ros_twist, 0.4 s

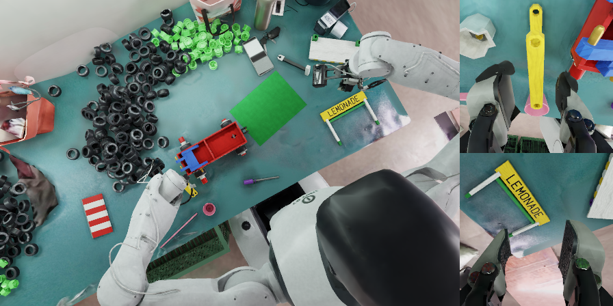R 370 -340 258, 1 0 -100, 86 -51 0, 48. L 325 332 108, 0 0 -100, 27 -96 0, 37. Camera 296 130 1265, 4 -2 -100, -48 -88 0

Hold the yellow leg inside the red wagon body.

right_twist: {linear: {x: 0.000, y: 0.000, z: 0.000}, angular: {x: 0.00, y: 0.00, z: 0.00}}
right_gripper: {position: 0.048}
left_twist: {linear: {x: 0.000, y: 0.000, z: -0.026}, angular: {x: 0.00, y: 0.00, z: 0.00}}
left_gripper: {position: 0.038}
